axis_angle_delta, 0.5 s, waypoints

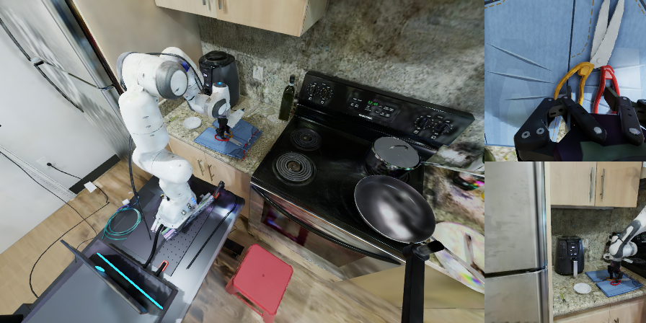R 464 -2 28, 0 0 -100, -100 6 0, 58. Camera -260 -488 881, 54 27 -80, 44 -90 -1

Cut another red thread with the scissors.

position: 0.4 -2.8 0.1; rotation: -0.83 -0.38 0.41 0.2; gripper: 5.8
